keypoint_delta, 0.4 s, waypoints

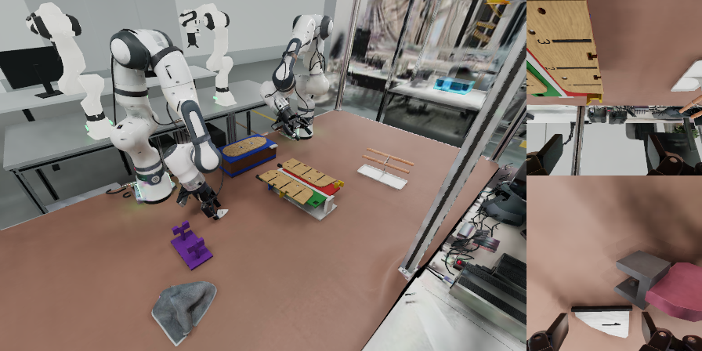R -202 760 796, 42 91 3, -7 0 100, 77. L 210 536 1098, 59 53 -61, 72 -1 69, 85. Camera 775, 0 58 82, 100 0 0

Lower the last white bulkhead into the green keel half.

R500505498501499495500499504
